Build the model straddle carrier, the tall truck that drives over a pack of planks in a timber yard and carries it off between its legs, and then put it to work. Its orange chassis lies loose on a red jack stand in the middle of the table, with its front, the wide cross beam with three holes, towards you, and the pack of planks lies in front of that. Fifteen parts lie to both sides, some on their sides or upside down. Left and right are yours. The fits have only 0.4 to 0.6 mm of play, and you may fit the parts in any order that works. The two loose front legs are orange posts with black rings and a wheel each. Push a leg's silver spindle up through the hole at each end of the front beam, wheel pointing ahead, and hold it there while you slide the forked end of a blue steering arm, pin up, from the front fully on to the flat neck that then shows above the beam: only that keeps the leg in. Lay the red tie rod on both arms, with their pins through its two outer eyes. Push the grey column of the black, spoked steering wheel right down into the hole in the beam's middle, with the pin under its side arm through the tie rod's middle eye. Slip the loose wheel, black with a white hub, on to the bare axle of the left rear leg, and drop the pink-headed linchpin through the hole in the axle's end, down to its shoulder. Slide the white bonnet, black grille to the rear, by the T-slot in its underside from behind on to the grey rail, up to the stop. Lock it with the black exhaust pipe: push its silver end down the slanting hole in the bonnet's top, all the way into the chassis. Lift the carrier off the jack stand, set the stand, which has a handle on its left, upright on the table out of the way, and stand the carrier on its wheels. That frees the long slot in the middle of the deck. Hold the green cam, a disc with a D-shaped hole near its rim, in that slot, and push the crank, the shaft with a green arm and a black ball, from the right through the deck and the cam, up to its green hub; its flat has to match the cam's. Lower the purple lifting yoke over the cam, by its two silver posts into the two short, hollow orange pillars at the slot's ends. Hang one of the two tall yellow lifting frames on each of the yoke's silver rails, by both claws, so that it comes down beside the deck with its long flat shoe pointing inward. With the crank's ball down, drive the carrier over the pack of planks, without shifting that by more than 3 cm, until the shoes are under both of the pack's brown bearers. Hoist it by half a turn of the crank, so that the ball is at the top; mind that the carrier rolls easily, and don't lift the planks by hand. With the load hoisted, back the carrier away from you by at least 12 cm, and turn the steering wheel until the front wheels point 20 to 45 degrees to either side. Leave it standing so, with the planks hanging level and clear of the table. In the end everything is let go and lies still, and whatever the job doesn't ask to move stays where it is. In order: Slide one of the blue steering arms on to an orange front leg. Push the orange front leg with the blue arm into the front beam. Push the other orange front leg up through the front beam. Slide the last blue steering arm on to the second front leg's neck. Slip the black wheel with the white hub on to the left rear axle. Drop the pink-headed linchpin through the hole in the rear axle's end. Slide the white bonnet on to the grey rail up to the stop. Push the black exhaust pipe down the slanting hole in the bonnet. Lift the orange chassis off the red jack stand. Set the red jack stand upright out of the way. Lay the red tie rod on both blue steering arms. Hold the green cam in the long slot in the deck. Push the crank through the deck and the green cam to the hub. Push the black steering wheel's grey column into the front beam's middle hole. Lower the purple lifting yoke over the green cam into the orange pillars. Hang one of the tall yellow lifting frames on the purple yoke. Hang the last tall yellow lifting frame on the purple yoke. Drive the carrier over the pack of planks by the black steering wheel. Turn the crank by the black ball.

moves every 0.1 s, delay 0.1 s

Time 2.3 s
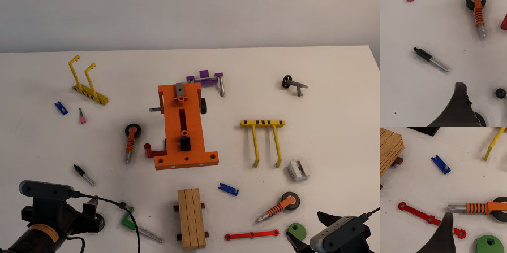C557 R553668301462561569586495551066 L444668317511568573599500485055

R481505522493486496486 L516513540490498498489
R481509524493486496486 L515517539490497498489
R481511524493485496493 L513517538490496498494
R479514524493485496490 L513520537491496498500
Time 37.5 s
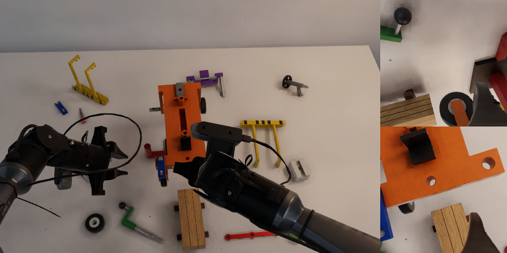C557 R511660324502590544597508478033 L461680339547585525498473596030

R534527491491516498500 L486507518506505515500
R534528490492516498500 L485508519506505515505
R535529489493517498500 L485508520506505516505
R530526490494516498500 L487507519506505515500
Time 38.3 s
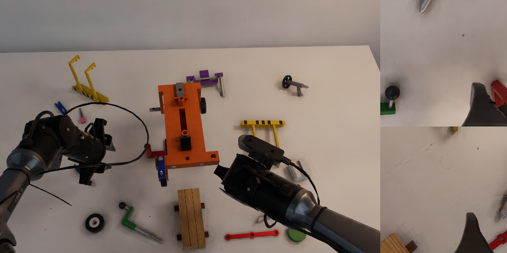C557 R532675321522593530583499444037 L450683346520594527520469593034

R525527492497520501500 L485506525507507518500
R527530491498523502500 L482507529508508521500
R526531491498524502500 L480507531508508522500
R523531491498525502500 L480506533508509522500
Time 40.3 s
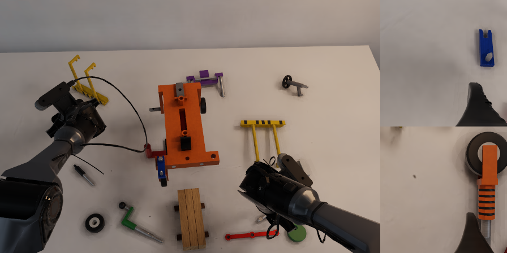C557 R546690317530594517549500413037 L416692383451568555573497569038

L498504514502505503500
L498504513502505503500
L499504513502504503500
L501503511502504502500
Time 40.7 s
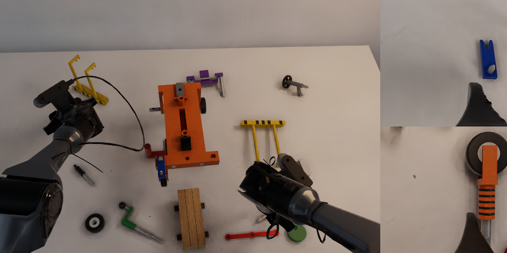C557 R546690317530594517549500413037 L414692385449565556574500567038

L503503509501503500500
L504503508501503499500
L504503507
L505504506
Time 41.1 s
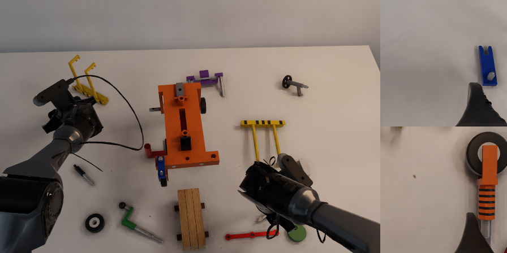C557 R546690317530594517549500413037 L413692386449564558575500566038

L505504506
L504503505
L503502503
hold
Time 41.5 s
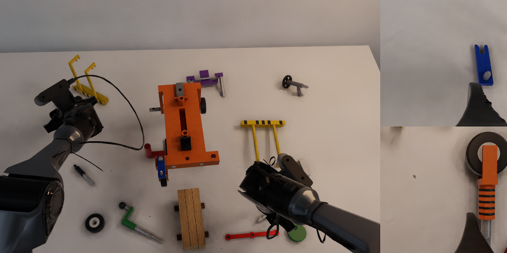C557 R546690317530594517549500413037 L414693388451564559576499565038

hold
hold
hold
R504509501 L495506505
R507517502 L490512509500500501500
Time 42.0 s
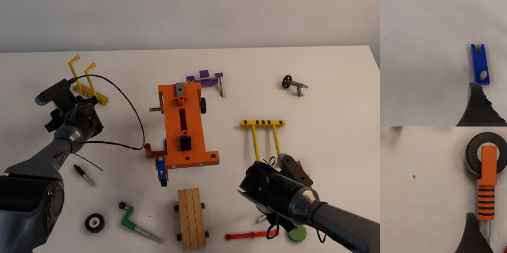C557 R546691317531594517549499413037 L414694388451564559576498565038

R506516502 L491511509
R504516504 L491511509
R503514506 L493509509
R504514506 L493508509500500501500
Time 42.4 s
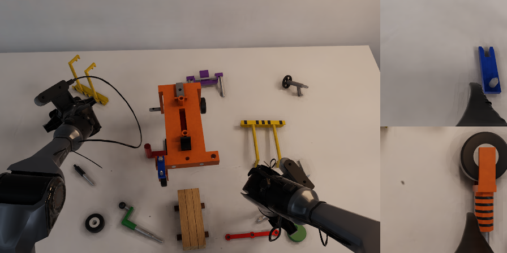C557 R548696317531594515548498412037 L411698391450564558576499565038

R503510506 L494505506
R502508505 L495504505
R501508505 L496504505
R502509505 L495504506
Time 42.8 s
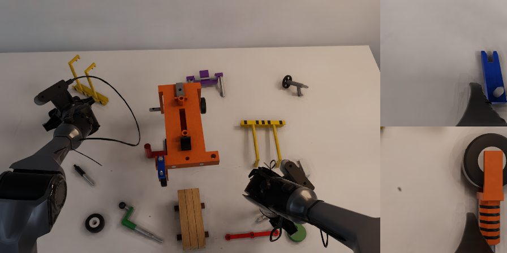C557 R550699318531594515548498412037 L409700393450564558576500565038

R502508504 L495504505
R502507504 L496504505
R501507504 L497504504
R501505504502498501493 L498502503500500500491
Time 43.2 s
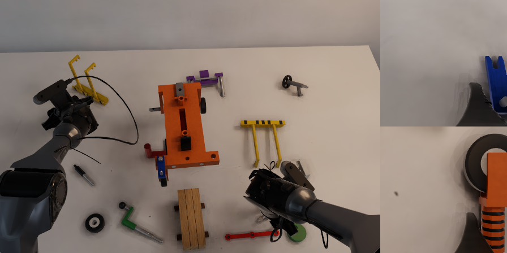C557 R550701318531594515548498412037 L408702394450564558576500565038

R500503504502498501493 L499501501500500500491
R500502504501499501495 L499500500501500500495
R499501503
R499500503
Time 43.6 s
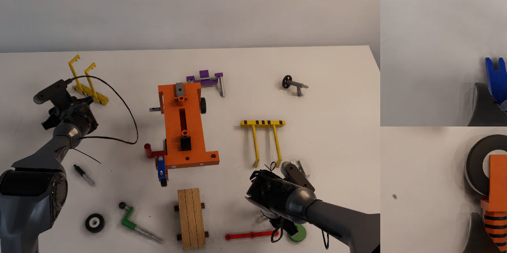C557 R551702318531594515548499412031 L407702395450563559576500565030

R498500503
R498500503501499500494 L500501499499500500493
R499500502501499500494 L500500499500500500493
hold
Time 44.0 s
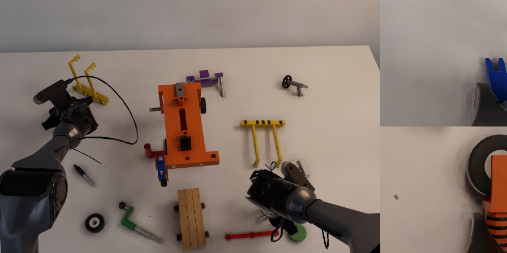C557 R551703319530594516548499412026 L407702395450563559576500565026

hold
hold
hold
R499500500500500500475 L500498501500500500476
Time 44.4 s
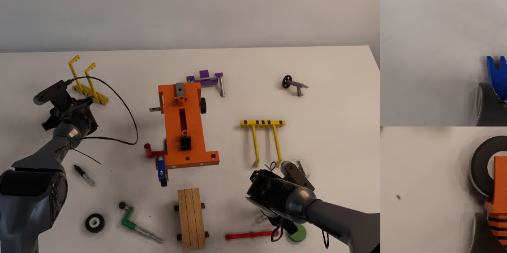C557 R551703319530594516549499413025 L407703395450564559576501565024

R499500500500500500475 L500498501500500500476
R499500500500500500485 L500499501500500500488
R500500500500500500486 L500499501500500499488
R500500500500500500486 L500499501500500499488
hold
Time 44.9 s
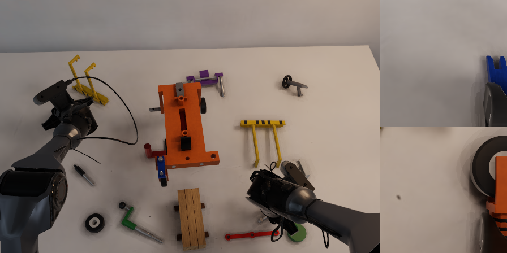C557 R551703319530594516549499413015 L407703395450564559576501565014

hold
hold
hold
R500490500 L500490500
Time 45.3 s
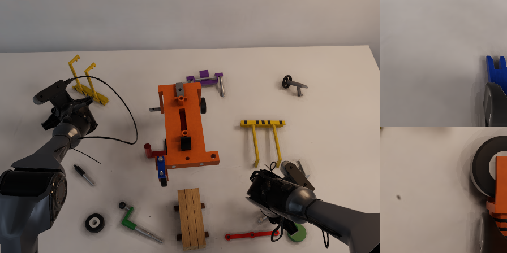C557 R551703319530594516549499413015 L407702395450564558576500565014

R501480499 L500480500
R499476499500502504490 L509469496501501501490
R497475498499504510490 L517461492502502502490
R497481498499505511490 L516466490501501503490
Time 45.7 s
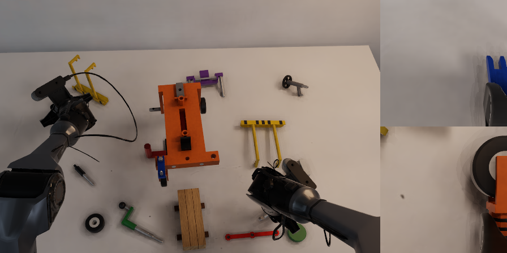C557 R551699319529594516549500413015 L408697395451564560577499564014

R497482498498505512490 L523471486500501503490
R496482498498505513490 L525474483499502503490
R494481499498506515490 L527472480499502503490
R495485499498504512490 L520477484500502503490
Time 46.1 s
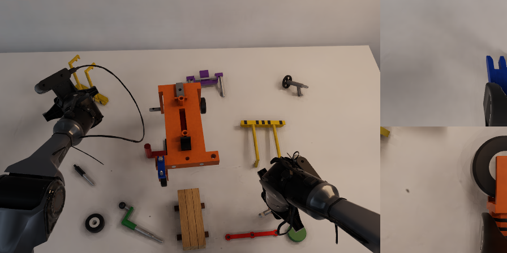C557 R550694318517598513543504410015 L416687392452562562579500561014

R494486498498504512490 L521477483500502503490
R493486498498504513490 L523477480500503503490
R491484498498505515490 L527474478499503503490
R492487499498504512490 L521479483499503503490
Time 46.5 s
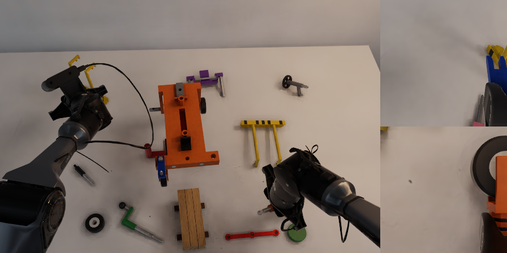C557 R548691318506599509538506408015 L424679388453561564581501558014

R491487499498503512490 L522480481499503503490
R491488499498503513490 L524481478499503503490
R489487499498504515490 L529479474499504503490
R490488499498503513490 L523484480499503502490
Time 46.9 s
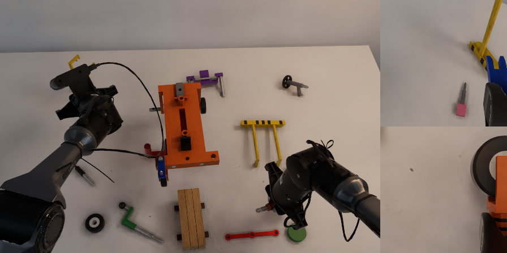C557 R546689317494600505533507406015 L432672383455559567584502554014

R490489499498503513490 L523484479500504502490
R489489499498503514490 L524485476499504503490
R487488500498504516490 L528483472499505503490
R489489499499503513490 L522486479500504503490
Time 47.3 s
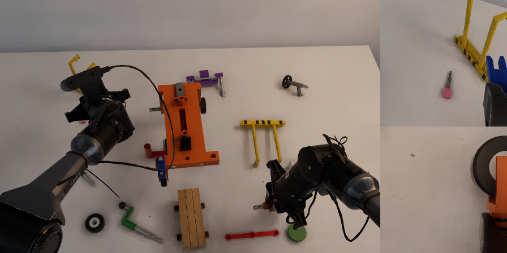C557 R544687317481598502528508404015 L441666377459559570587503549014

R489490499499503513490 L522487478500505503490
R489491499498503514490 L524487476500505503490
R487491499497503516490 L529485472500506503490
R490492498498503512490 L522487478500505503490
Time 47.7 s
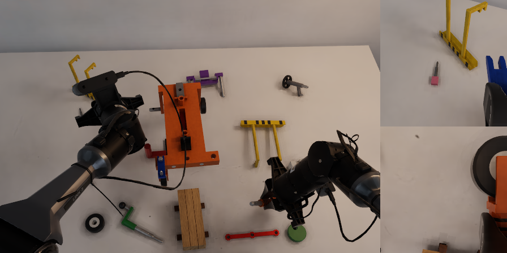C557 R540685318468595502524510403015 L450661371463558573590504543014

R489493499498503512490 L522488478500506502490
R489494499498504514490 L524489476500506503490
R488493500498504516490 L530488472500507503490
R490495500498503513490 L523491477500506502490
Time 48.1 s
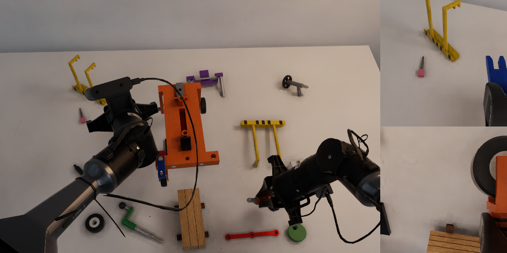C557 R537684318456590502519511402015 L459657364468557576593504536014

R489495501498503513490 L522492477500506502490
R489495501497504514490 L524492475501507502490
R488494502497505516490 L530492471501508502490
R490495501498504513490 L523493477501506501490
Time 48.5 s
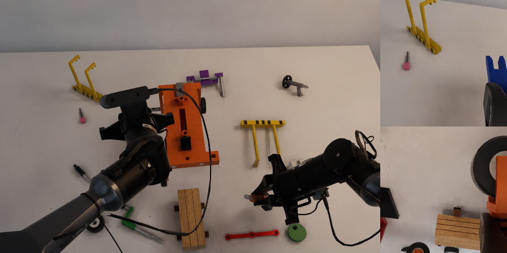C557 R534683319445583502513511401015 L469654357475556579596504527014

R489495502499504513490 L522493477501506501490
R489495503499504514490 L524493476501507501490
R488494504498505516490 L529493472502509501490
R491494504498504513490 L522495478502507500490
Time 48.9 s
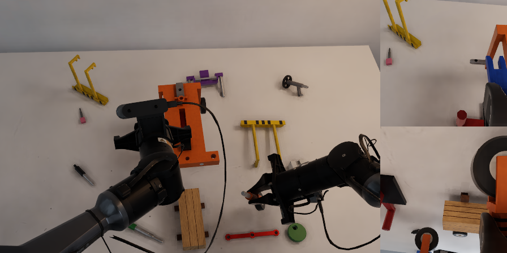C557 R532682319435576503508511401015 L479652350483556581598504518014

R490494504499505513490 L522497477501507500490
R490495504499505514490 L524498476501507500490
R488496505499506516490 L530498472501509500490
R491495505499505513490 L521498478501506500490
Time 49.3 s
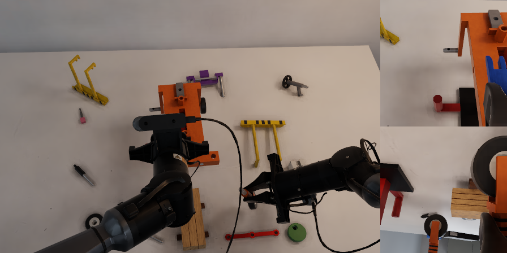C557 R529682321426567505501510400015 L489651343493556583600502508014

R490496505499505513490 L521502478500506500490
R490496505498505514490 L522506476499507499490
R488497506498506516490 L528509471498509499490
R492496505499505513490 L519507479498506500490
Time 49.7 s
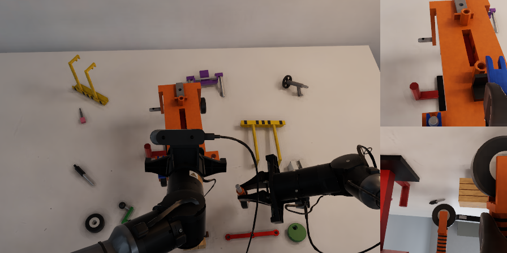C557 R526682322419557508495507400016 L497652335501556583600501499014

R489498505498505514490 L519512480496506500490
R487501506497505515490 L521520478494506500490
R487501505497504514490 L520520480494506500490
R484501508498504514490 L518525482493506501490
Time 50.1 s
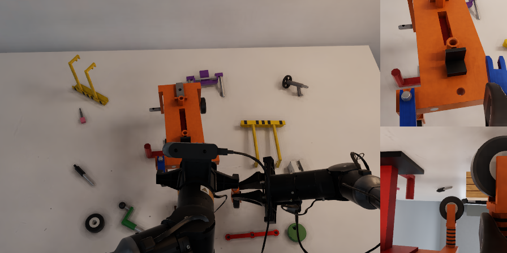C557 R523684323412547511489503401016 L504654329507559580600499492014

R479502511498504514490 L516530484492505502490
R477500517498503511490 L511524488493503503490
R479496521499502508490 L507517492496502503490
R483492522501501505490 L503510495498502502490
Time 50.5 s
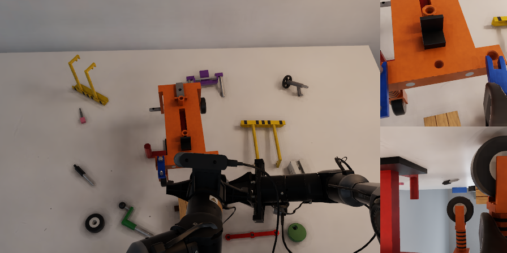C557 R517687326409539512486497401016 L508660325510565575599498489014

R488491518501501504490 L502506497
R490492516500501504490 L502505497
R491493514500502503490 L501505497
R492493513500502503490 L501505498
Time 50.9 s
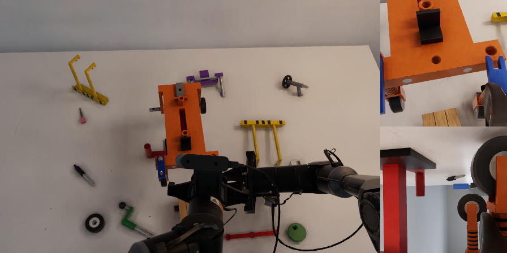C557 R513687331408537511487498401016 L509661325510565575599498488014

R492493513500502503490 L501504498
R493493512 L500503499
R493493512 L500502500
R494493512
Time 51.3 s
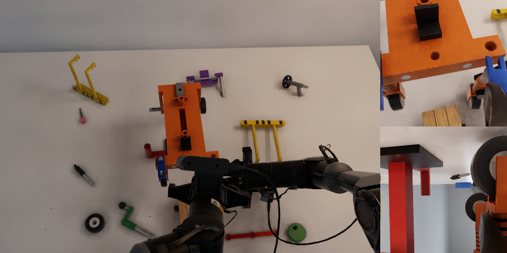C557 R511687334408536511487497401016 L509662324510566575599498487014

R495494510
R497494507
R498494505
R498494505
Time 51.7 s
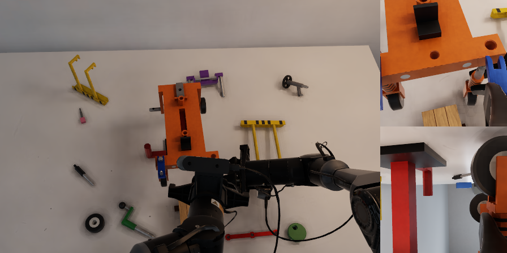C557 R510687335408536511487497401016 L509662324511566574599499487014

R498494505
R498493505
R498494504
R499496502
R499497501
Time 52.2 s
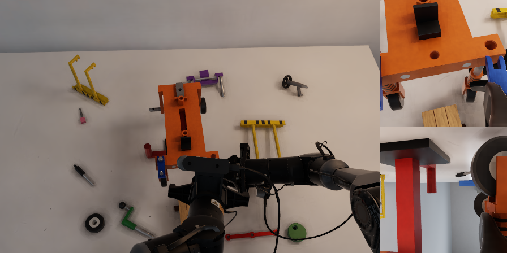C557 R510686336407535513485497401016 L509662324511566574599499487014

R500498500
R500498499
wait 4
R500498500502500500490
R501498501
R501496501
R501495500
R501494500
R501495500
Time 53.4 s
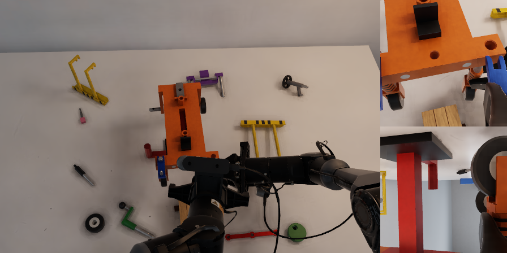C557 R510685337407534513485498401016 L509662324511566574599499487014

R501496500
R501497500
R501497500
R501496500
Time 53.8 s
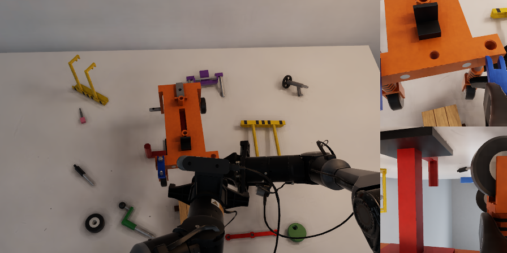C557 R510684337407534513485498401016 L509662324511566574599499487014

R501496500
R501497500
R501498500
R501499500
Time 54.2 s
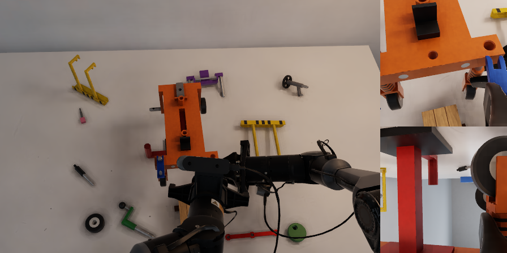C557 R510683337407534513485498401016 L509662324511566574599499487014

hold
hold
hold
hold
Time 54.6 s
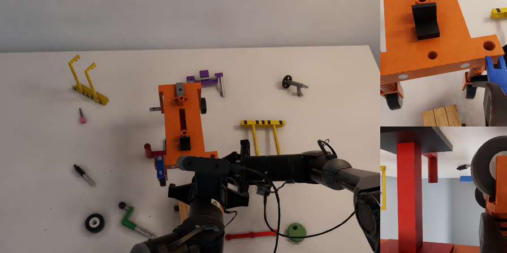C557 R510682336407534514485498401016 L509662324511566574599499487014

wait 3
R501498501501501500490
R500495501
R500492500
R500490500
R500490500
R500490500
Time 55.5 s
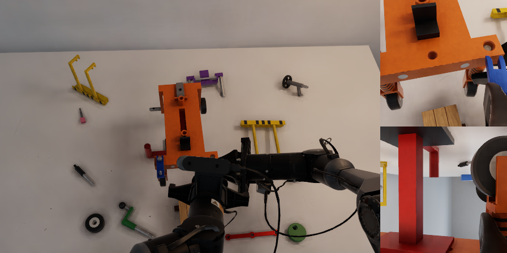C557 R510680337407534514485500401016 L509662324511566574599499487014

R500489500
R500488500
R500491500
R500495501
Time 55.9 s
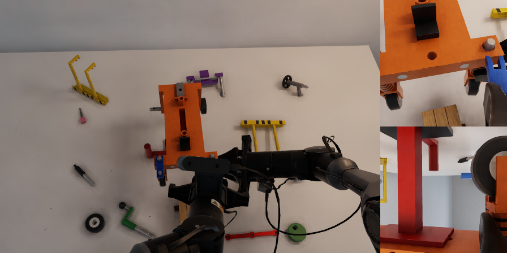C557 R510677336407534514484499401016 L509662324511566574599499487014

R500498501
hold
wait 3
L499501501503501500490
L498502502505502501490
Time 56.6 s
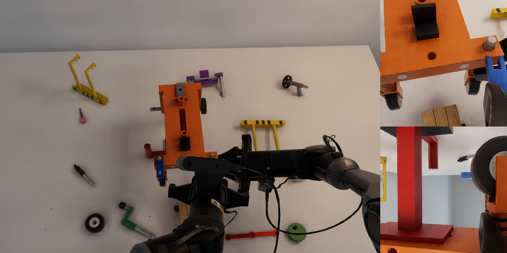C557 R510676336407534514484499401016 L509662324511566575599499487014

L499502505504501500490
L501500507
L501499506
L501500506
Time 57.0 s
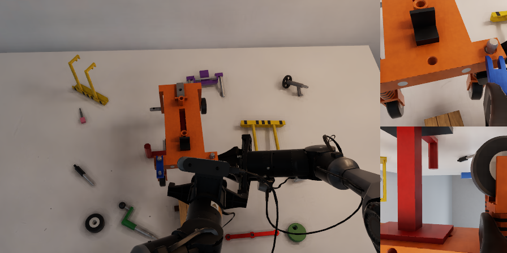C557 R510676336407534514485499401016 L508663325511563577599501485014

L501498505
L502498504
L502497504
L503497504
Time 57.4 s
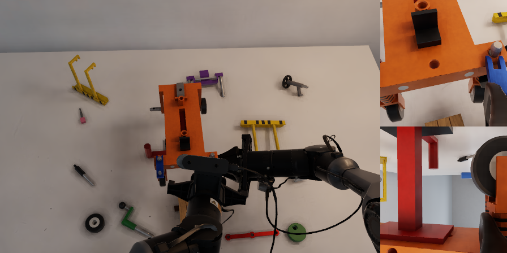C557 R510676336407534514484499401016 L508663327511563577599501485014

L502497504
L502498502
L502497501
L501497501
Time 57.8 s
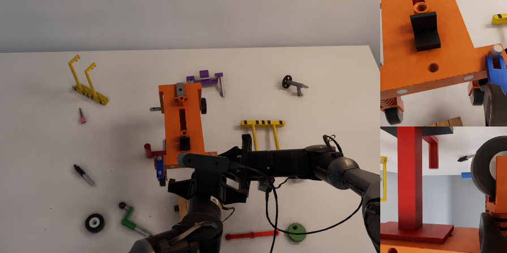C557 R510676336407534514484499401016 L509663328511563577599500485014

L501498501
L501498501
hold
hold
hold
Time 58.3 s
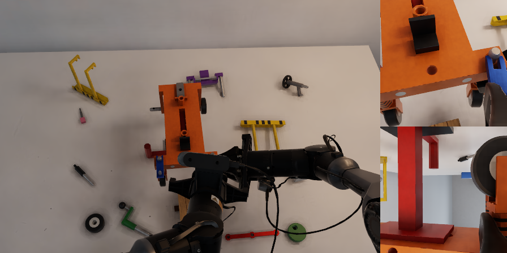C557 R510676337407534514484499401016 L509663328512563577599500485014

hold
L500500502
L500500504
L500500506
L500500507
R500500498 L501500507
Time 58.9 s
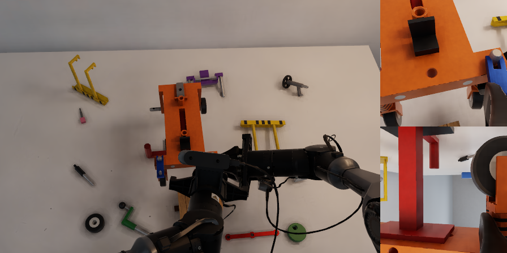C557 R510676337407534515484499401016 L509663329512563577599500485014

R499500497 L501499507
R499500497 L500499505
R499500497 L500500502
R499500497
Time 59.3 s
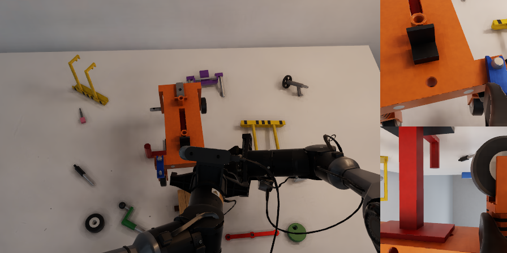C557 R510676337407534515484499401016 L509663331511563577599500485014

R499500497
R499501497
R499501497
R499500497
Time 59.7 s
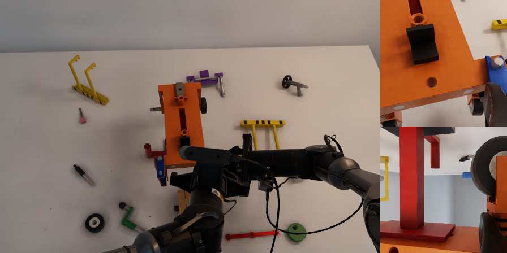C557 R510676337407534515484499401016 L510663331512563577599500485014

R499500497
R500500498
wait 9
R499500499500500500516
R499500499500500500516
R500500499500500500513
